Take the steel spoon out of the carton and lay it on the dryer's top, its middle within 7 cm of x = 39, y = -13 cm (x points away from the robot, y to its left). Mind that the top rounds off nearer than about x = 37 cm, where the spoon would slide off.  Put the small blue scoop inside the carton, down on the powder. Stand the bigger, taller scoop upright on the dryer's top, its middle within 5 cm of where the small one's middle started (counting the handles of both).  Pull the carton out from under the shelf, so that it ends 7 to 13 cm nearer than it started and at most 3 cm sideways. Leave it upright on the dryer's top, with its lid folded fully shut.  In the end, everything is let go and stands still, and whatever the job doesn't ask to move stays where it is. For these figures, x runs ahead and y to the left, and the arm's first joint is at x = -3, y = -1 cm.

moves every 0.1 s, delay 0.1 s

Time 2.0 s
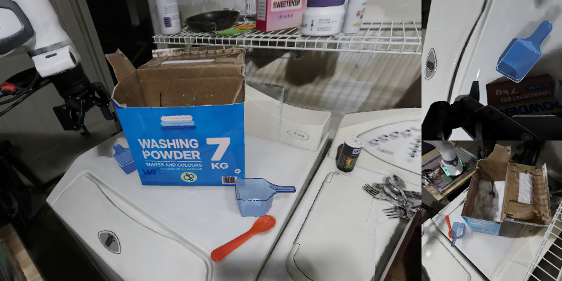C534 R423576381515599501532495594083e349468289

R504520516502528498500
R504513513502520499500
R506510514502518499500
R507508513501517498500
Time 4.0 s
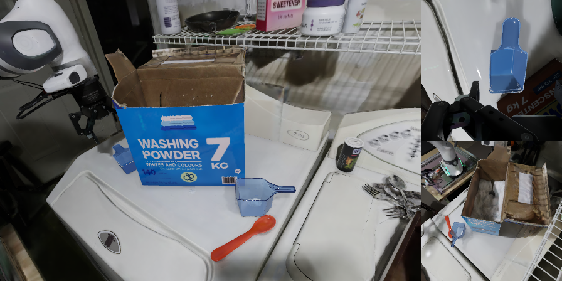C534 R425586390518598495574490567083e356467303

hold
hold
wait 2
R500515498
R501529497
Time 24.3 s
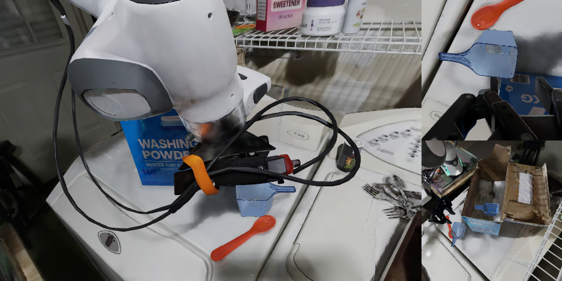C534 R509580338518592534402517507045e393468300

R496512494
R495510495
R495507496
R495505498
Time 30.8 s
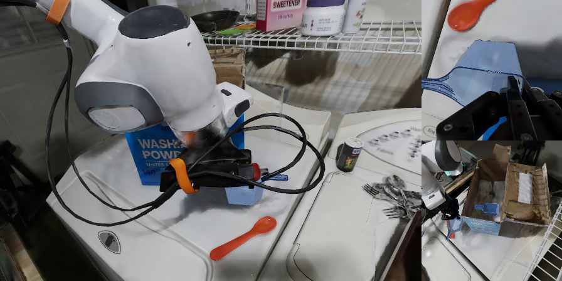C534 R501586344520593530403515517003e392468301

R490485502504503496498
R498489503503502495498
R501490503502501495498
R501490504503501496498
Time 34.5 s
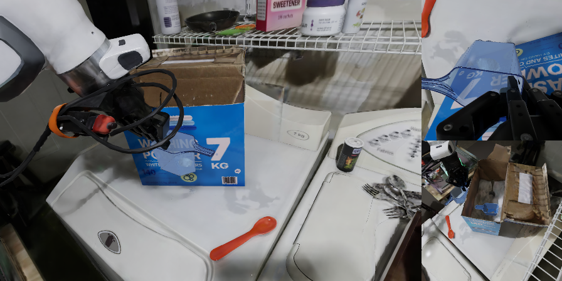C534 R471568351532592524415517550003e354468283

R454480493499516498498
R464484492499512498498
R463484491499513497498
R461484491499515497498
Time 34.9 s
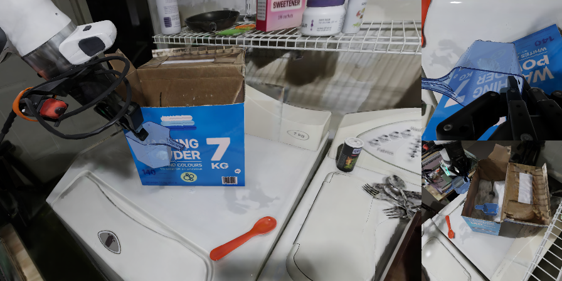C534 R460562353534592521421516560003e340473280

R457482492498517497498
R467486492498514497498
R466487494499516497498
R464489496500518498498
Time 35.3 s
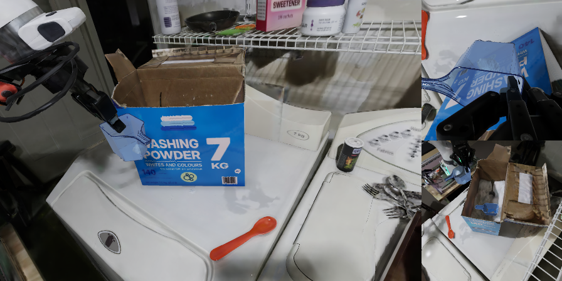C534 R448556354537592514431517570003e328480276

R464490499500518498498
R461492505500519498498
R459494511500519498498
R463496513500517498498
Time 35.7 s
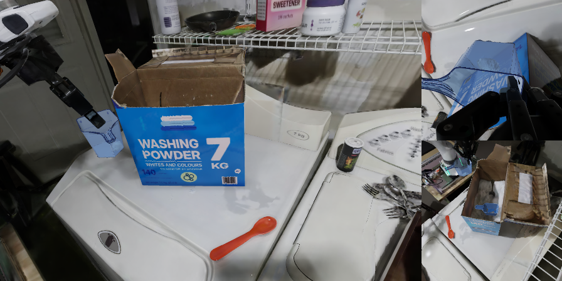C534 R438554355539592508442518579003e320486275

R468503520500516498498
R472510526501515499498
R474516531501515500498
R479522534500514500498
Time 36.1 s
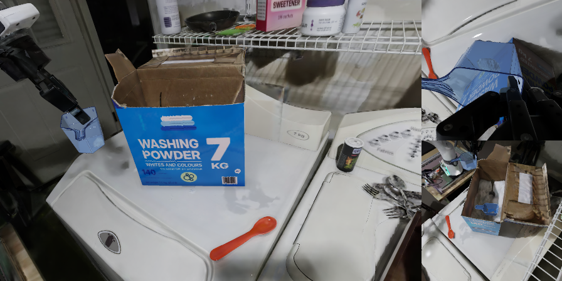C534 R428555362542591502454519587003e316490276

R483526536500514501498
R488529538500514501498
R495522530500511502498
R498523532501508502498
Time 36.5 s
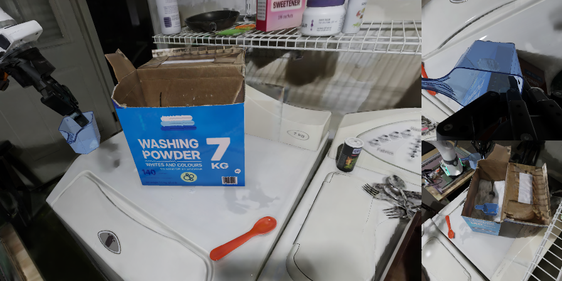C534 R421563372542590496466520592003e317487283

R498525535501507501498
R496529539501507501498
R496524531501505501498
R496525533501504501498
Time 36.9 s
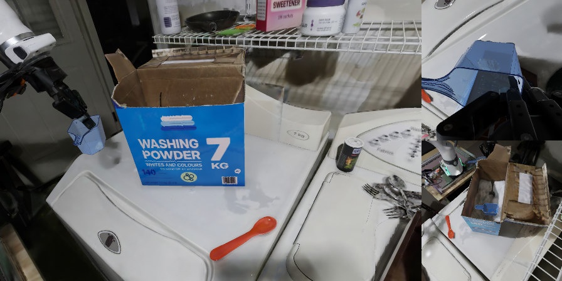C534 R419569380542591494470520593003e321483290

R496526535502503501498
R495530539
R497524531
R497525532
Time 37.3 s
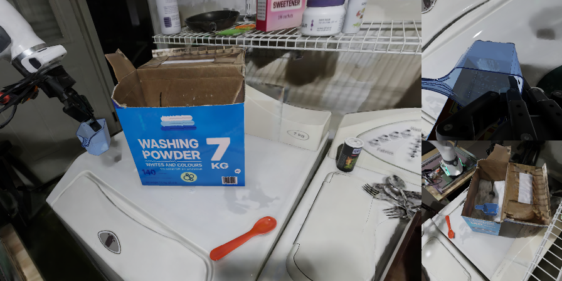C534 R417576388542591494472519594003e325480299

R498525534
R497529538
R499523530
R499525528
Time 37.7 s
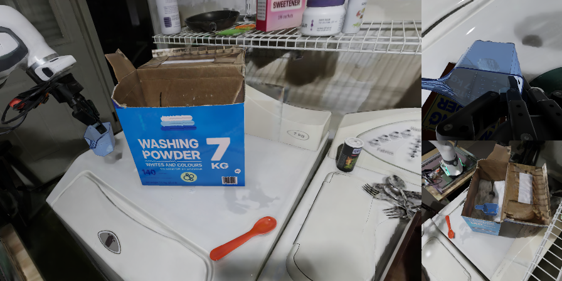C534 R415585398541591494472519594003e330478309

R500525525
R500527524
R500525522
R501522517
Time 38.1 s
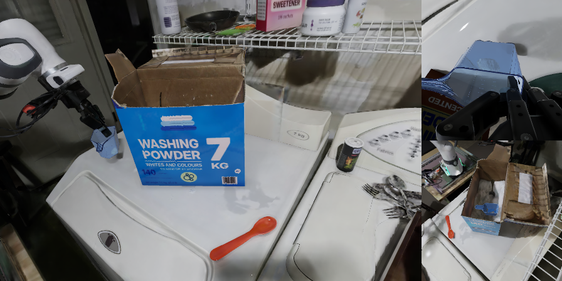C534 R414591404541591494472519594003e333477316

R502518512
R502515508
R502513506
R502512505
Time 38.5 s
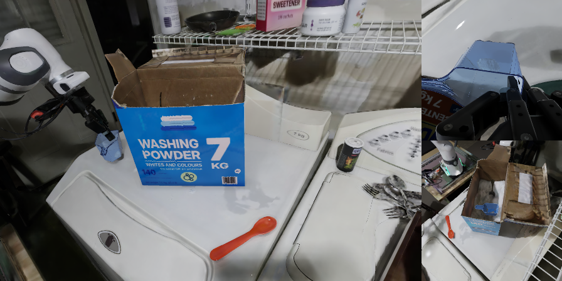C534 R413597407540591493472519594003e335478321

R502512505
R503512505
R503511505
R503508504501500500528
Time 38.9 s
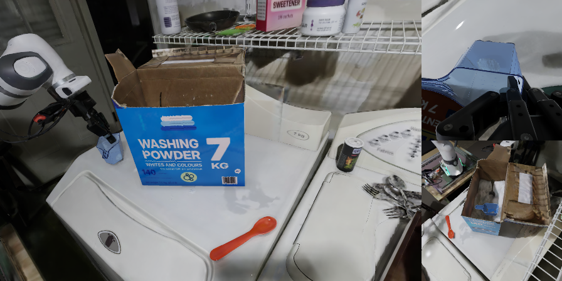C534 R413600407541591493472519594003e336479323

R503505504501501500528
R502503504501501500526e501501504
R502502504501501500517
R501502503501500500508
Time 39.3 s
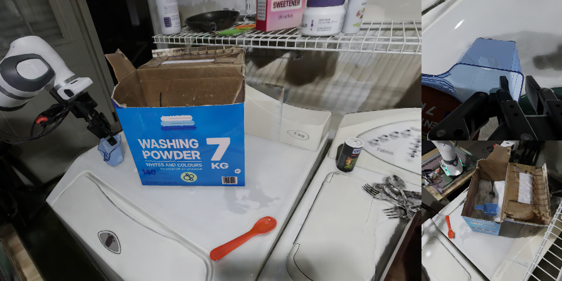C534 R413600408541591493472519594026e336479324

R501503502
R501503501
R501502501
hold
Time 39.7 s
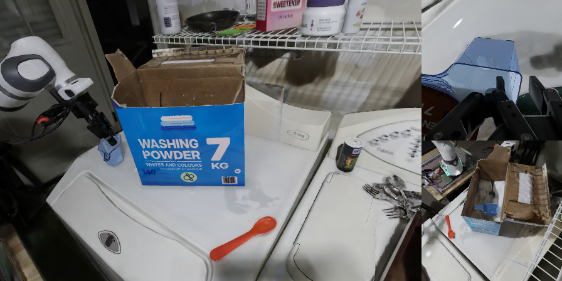C534 R414601408541591494472519594030e336479325

hold
hold
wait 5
R490478500
R481456501
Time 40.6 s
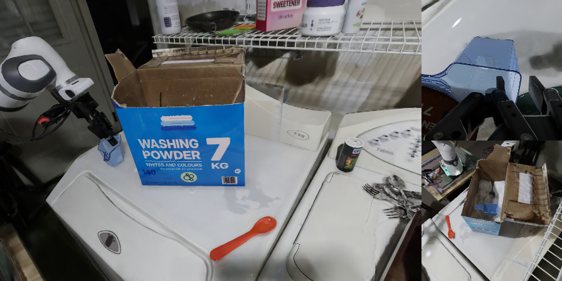C534 R414600408541591494472518594030e336479322

R483438493501495501506
R489429486502489501506
R505431472503482502505
R519436459504477502500
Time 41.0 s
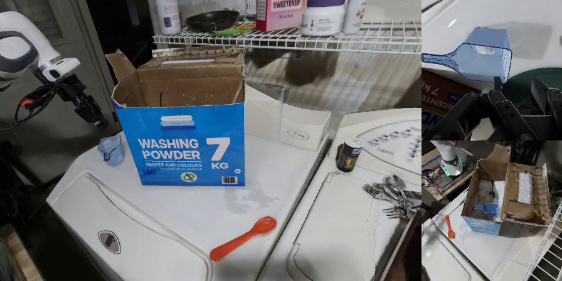C534 R410581409539592502465513593037e335476309

R527440451504475502500
R528441449506473502500
R526440450507472501500
R524440451507471501500
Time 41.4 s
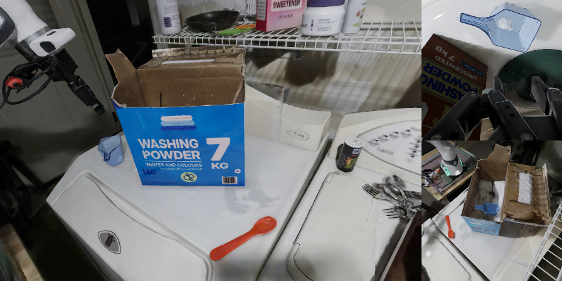C534 R419566399533593514447506584037e335474293

R520444453507471501500
R517448456507471502500
R515452460507472503500
R514455462507472503500
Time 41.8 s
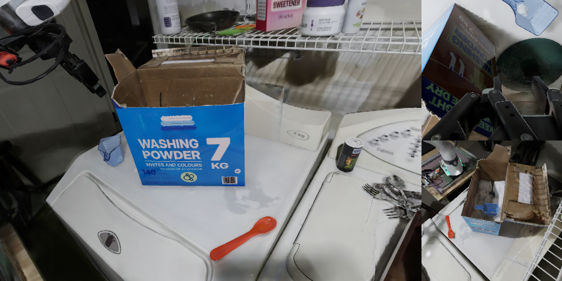C534 R428548387526592530427499568037e335476277

R519457464507473504500
R525457467507472504500
R532469477507472504500
R537482487507473504500
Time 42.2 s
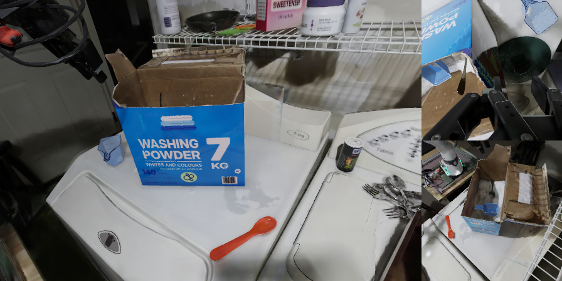C534 R437536376515590542413492548037e339477268

R531494496505477504500e548482500
R534504504504478504500e555479509
R536509508503477504500
R535509509503479504500
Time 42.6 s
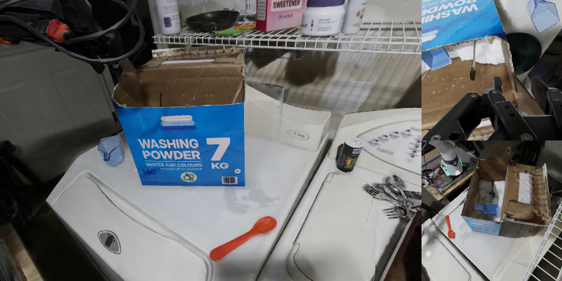C534 R449534373502586550405487527037e352472268

R539512510504479504500
R539513510504479504500
R537514510504479503500
R527509508503484502500
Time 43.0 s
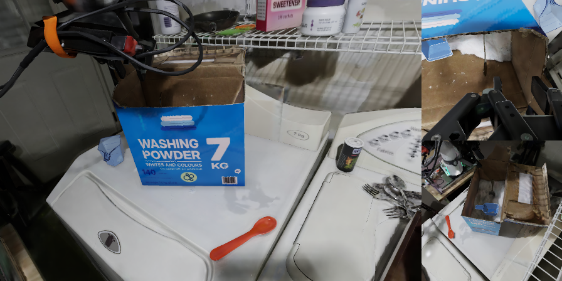C534 R460539375490584554402483509037e365468274

R519511509502488501500
R511511510501491501500
R506512509501492501500
R504511507501493501500
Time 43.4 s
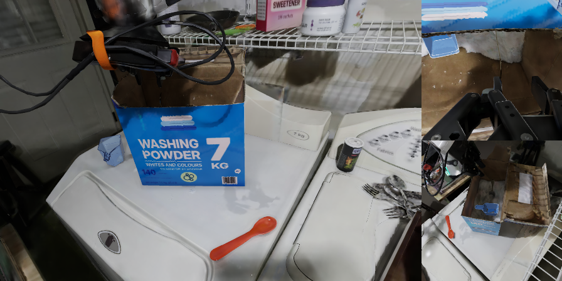C534 R465543377486583553402482502037e373466281

R503509505502494500500
R503507504502494500500
R503505504502495500500
R504505504502495500500
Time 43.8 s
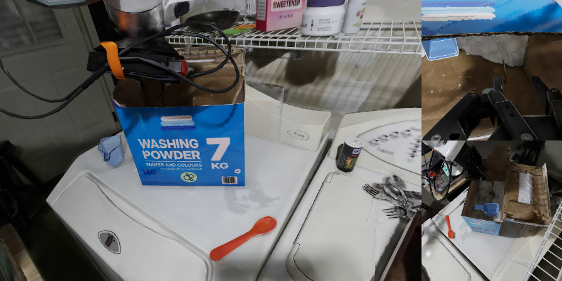C534 R466547378484583553402481500037e376466284

R504505505502496500500
R504504504501496499500
R503502503501496499500
R502500502501496499500
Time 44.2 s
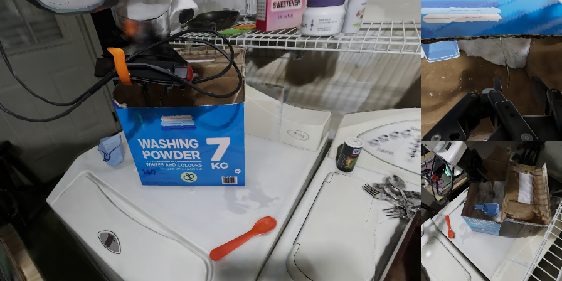C534 R466549379482583553402480498036e377466285

R502498502502497499500
R502497501502497499500
R501497501502497499500
R501497501501497499500
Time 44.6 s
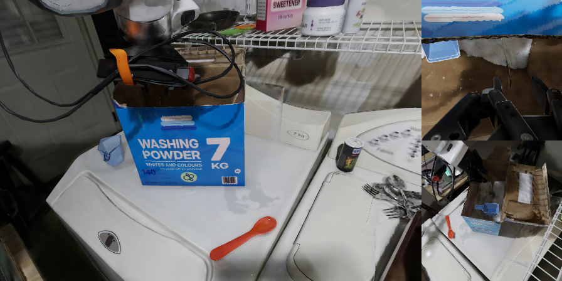C534 R467549380482583553402480498036e378466286

R500498501
hold
hold
hold
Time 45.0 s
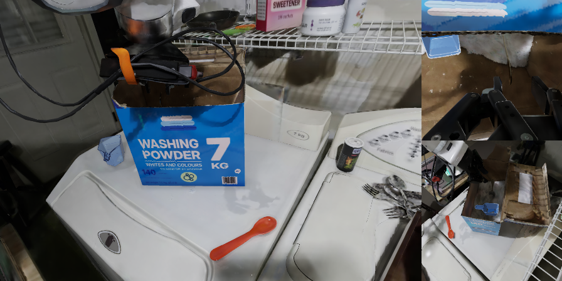C534 R467548380482582554402482495036e378466286

hold
hold
hold
hold
